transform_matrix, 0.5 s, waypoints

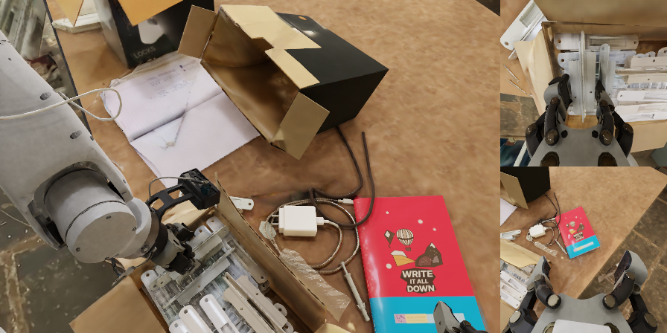R 458 -338 260, 79 22 -57, 29 -96 2, 121. L 349 52 76, 37 -16 -92, -17 -98 11, 43. Camera 196 -203 714, 46 37 -81, 63 -78 0
right matrix: 0.541 0.288 0.790 0.458 0.184 -0.957 0.223 -0.338 0.820 0.024 -0.571 0.260; gripper: 0.121
left matrix: 0.914 -0.169 0.367 0.349 -0.116 -0.980 -0.162 0.052 0.388 0.106 -0.916 0.076; gripper: 0.043

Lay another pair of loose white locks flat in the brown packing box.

left matrix: 0.914 -0.170 0.367 0.348 -0.117 -0.980 -0.162 0.053 0.388 0.105 -0.916 0.075; gripper: 0.059
